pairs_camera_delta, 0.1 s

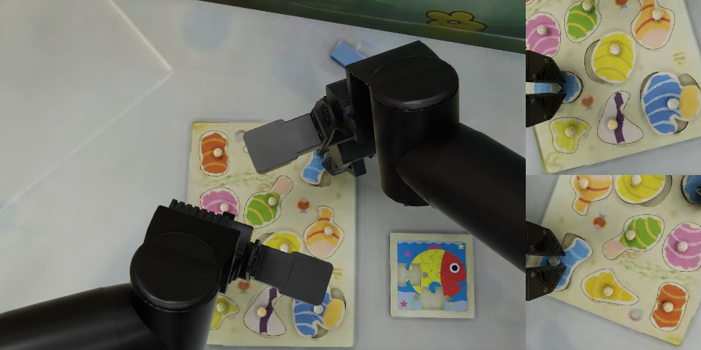R 88 -27 1033, -7 19 98, -35 -92 16, 11. L -56 113 1007, -1 19 98, -32 93 -19, 11. Camera 1035, 0 -20 -98

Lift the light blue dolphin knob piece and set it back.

R: position x=+1 y=+0 z=+0 rotation rx=+0.0 ry=-0.1 rz=+0.4 grip=-3 | L: position x=+1 y=+2 z=+4 rotation rx=+0.0 ry=-0.1 rz=-0.3 grip=-3
